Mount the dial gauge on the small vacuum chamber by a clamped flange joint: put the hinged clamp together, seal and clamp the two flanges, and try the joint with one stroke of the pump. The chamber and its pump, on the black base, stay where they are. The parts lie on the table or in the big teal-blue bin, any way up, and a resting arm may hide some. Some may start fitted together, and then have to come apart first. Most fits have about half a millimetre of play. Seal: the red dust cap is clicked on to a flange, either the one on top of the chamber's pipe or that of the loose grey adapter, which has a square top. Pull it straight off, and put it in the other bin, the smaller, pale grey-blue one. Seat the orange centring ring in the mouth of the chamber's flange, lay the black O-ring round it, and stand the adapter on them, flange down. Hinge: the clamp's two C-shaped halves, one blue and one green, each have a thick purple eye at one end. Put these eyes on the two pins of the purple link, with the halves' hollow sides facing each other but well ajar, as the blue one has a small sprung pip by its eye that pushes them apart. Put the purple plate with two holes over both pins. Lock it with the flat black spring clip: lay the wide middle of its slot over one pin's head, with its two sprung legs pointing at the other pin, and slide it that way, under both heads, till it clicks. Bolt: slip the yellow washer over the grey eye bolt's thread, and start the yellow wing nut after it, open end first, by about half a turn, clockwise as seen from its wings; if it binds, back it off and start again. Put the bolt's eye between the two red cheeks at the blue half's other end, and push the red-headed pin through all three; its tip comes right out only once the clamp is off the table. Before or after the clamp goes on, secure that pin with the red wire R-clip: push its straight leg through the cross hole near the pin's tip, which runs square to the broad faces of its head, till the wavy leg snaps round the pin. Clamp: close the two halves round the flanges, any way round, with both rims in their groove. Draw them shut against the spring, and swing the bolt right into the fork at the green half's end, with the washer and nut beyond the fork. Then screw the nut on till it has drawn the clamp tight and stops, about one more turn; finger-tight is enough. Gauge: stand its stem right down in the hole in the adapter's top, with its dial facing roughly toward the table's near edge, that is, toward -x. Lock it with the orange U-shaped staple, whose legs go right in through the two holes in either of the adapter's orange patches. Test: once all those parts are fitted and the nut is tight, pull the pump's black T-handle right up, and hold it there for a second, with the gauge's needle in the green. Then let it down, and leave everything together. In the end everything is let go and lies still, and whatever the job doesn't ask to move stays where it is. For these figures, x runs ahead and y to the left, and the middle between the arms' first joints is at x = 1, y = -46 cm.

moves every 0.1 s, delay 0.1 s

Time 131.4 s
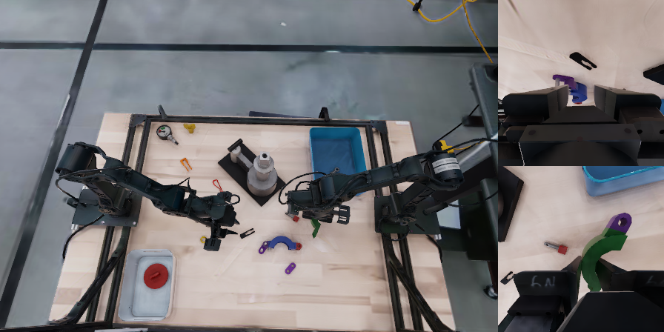C565 R550742317500600499599500488019 L492742309568572487520499598028

R462493476500481500490
R461495472500479500490
R461497469500478500490
R461499466501477500490
R464501464501478501490
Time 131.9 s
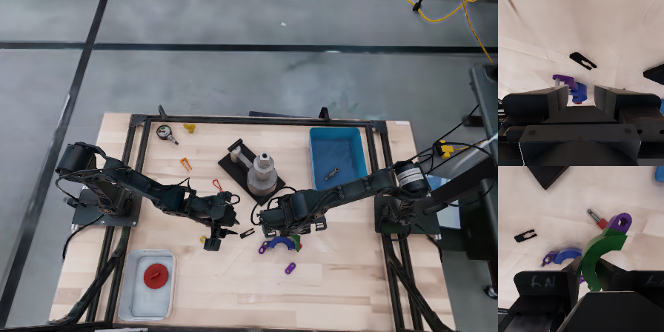C565 R532740304501600499598500520019 L492742309568572487520499598028

R468504463500478500490
R472506463500479500490
R477508464500480500490
R481508466501482501490
R485508471500484500490
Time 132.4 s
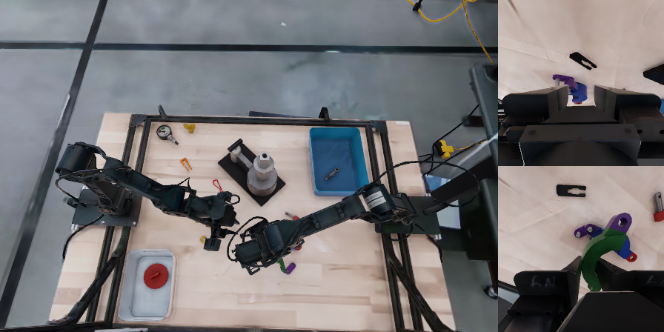C565 R517744285500600499582500557019 L492742309568572487520499598028

R490508477500487500490
R494507482500491500490
R496504489500495500490
R499501496
R499500500
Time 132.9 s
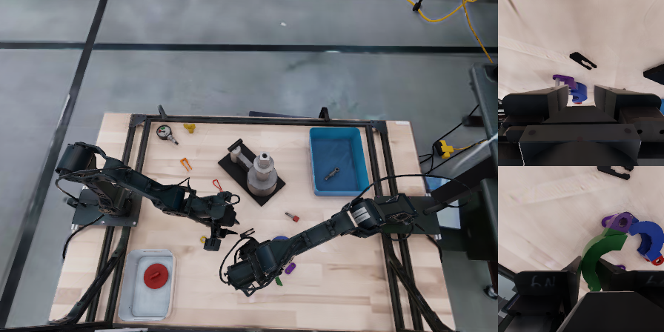C565 R514746277501600499573500568019 L492742309568572487520499598028

hold
hold
hold
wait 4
R501505500
R501507501500500501490
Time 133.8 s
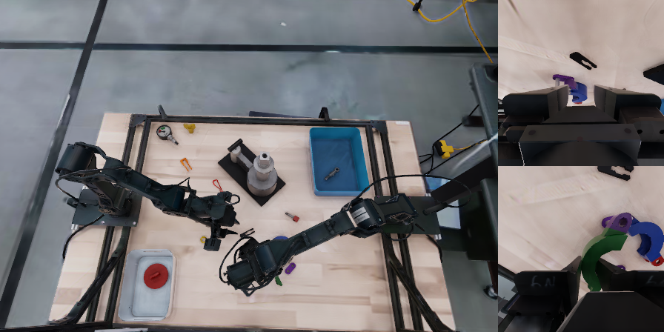C565 R514747277501600499574500568019 L492742309568572487520499598028

R501509501
R500505501
R500503500
R500505500
R500504499
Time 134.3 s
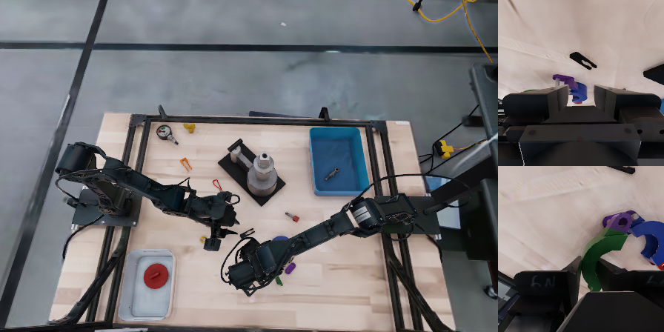C565 R514750277500600499574501568019 L492742309568572487520499598028

R500504500
R500505500
R500505500
R500504500
R500505501
